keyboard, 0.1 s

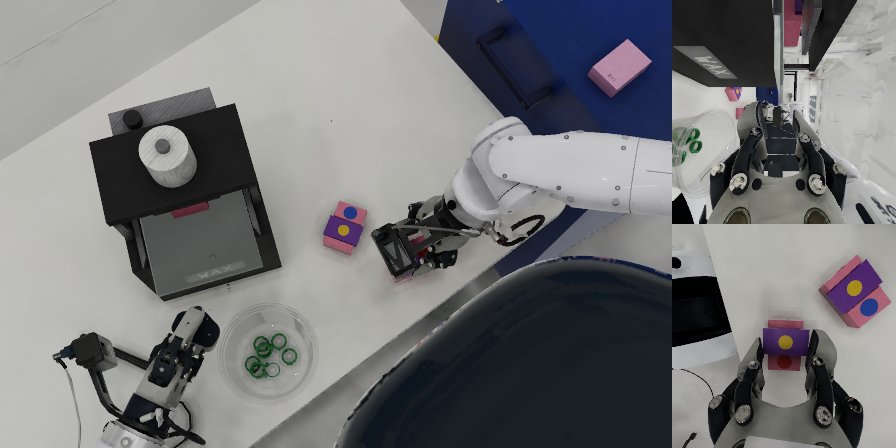R 107 1015 286, -44 87 -22, -45 0 90, 56. L -170 872 166, 40 0 92, 0 -100 0, 32. Camera 1052, 0 95 31, 100 0 0

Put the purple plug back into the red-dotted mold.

R> d1 f3 x16 L> x1
